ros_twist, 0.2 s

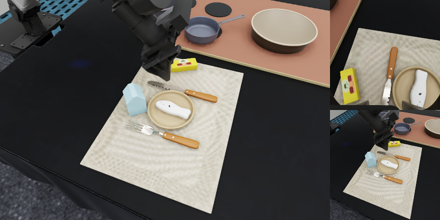R 567 -76 80, 61 18 -77, 25 -97 -3, 57. Camera 731 -447 468, -25 52 -82, 92 40 -2

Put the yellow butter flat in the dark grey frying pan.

twist: {linear: {x: -0.053, y: 0.089, z: -0.031}, angular: {x: 0.03, y: -0.01, z: 0.38}}
gripper: {position: 0.057}
